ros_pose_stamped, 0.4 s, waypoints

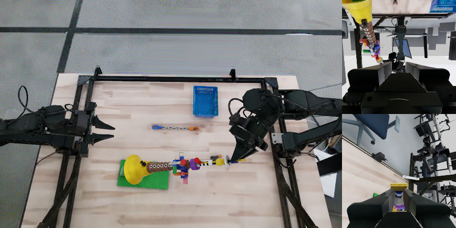R -116 -166 332, -69 54 -48, -11 58 81, 13. L -5 237 250, -1 -97 -23, 100 -1 0, 23. Camera -296 25 1045, 42 0 -91, 1 -100 0
right_pose: {position: {x: -0.1156, y: -0.1665, z: 0.3323}, orientation: {x: 0.218, y: -0.832, z: -0.405, w: 0.309}}
right_gripper: {position: 0.0127}
left_pose: {position: {x: -0.0047, y: 0.2375, z: 0.2500}, orientation: {x: 0.558, y: 0.551, z: -0.443, w: 0.435}}
left_gripper: {position: 0.0229}

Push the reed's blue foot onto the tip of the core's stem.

right_pose: {position: {x: -0.1154, y: -0.1617, z: 0.3296}, orientation: {x: 0.216, y: -0.833, z: -0.408, w: 0.303}}
right_gripper: {position: 0.0000}
left_pose: {position: {x: -0.0044, y: 0.2381, z: 0.2495}, orientation: {x: 0.558, y: 0.551, z: -0.443, w: 0.434}}
left_gripper: {position: 0.0241}
